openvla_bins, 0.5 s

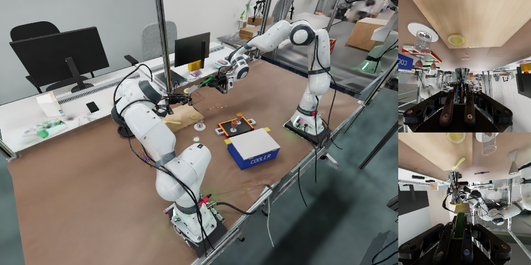R 26 -332 1326, -89 32 -32, 45 57 -69, 20. L -70 -245 1375, 84 -13 54, -49 -60 63, 21. Camera 964, 0 -72 -70

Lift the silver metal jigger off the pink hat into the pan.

130 136 137 128 128 128 0 128 128 128 128 128 128 0
